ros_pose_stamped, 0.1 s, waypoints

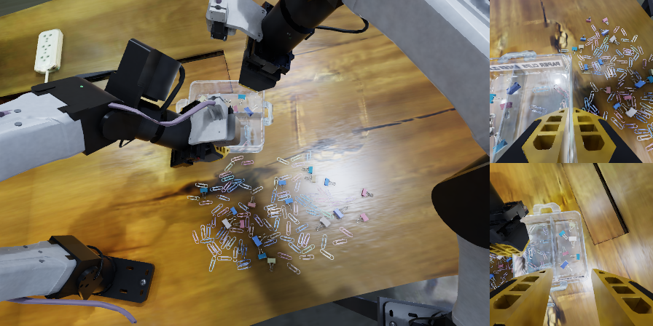R 364 67 200, 4 55 -83, 100 0 5, 44. L 251 100 111, 15 -65 -75, -99 -13 -9, 2. Camera 48 -1 563, 36 12 -92, 15 -99 -7
right_pose: {position: {x: 0.3638, y: 0.0666, z: 0.1998}, orientation: {x: -0.672, y: -0.682, z: -0.220, w: 0.184}}
right_gripper: {position: 0.0438}
left_pose: {position: {x: 0.2511, y: 0.1002, z: 0.1112}, orientation: {x: 0.692, y: -0.630, z: 0.290, w: 0.202}}
left_gripper: {position: 0.0019}

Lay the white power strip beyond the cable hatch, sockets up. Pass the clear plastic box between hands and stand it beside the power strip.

right_pose: {position: {x: 0.3656, y: 0.0655, z: 0.2001}, orientation: {x: -0.677, y: -0.681, z: -0.208, w: 0.186}}
right_gripper: {position: 0.0448}
left_pose: {position: {x: 0.2927, y: 0.1376, z: 0.1131}, orientation: {x: 0.753, y: -0.552, z: 0.316, w: 0.167}}
left_gripper: {position: 0.0000}
